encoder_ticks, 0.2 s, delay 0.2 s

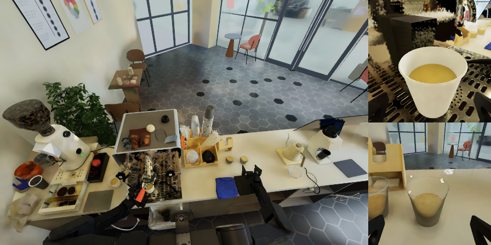R joints -11 56 28 -59 -62 8 -24, 487 -567 88, 99 -8 -7, -8 -100 0, 98. L joints 51 -74 -101 108 59 2 33, 359 256 154, 70 -70 -14, -71 -71 -1, 99. Camera -54 -18 1222, 70 -5 -72, -10 -99 -3
1919,2682,2363,1381,1347,2137,1779,98,2625,1202,898,3282,2724,2069,2426,99

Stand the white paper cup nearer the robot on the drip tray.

1919,2682,2363,1381,1347,2137,1779,100,2611,1156,887,3290,2708,2050,2458,100
